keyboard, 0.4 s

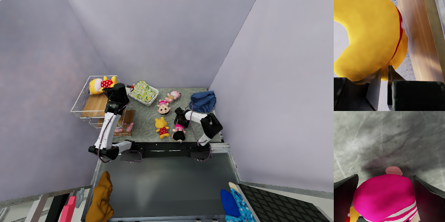R 147 945 396, 4 98 18, 93 3 -37, 86. L -403 497 457, -72 16 68, -5 96 -28, 12. Camera 971, 1 86 52, 100 -1 0

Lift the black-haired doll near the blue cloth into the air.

R> a1 s2 L> x12
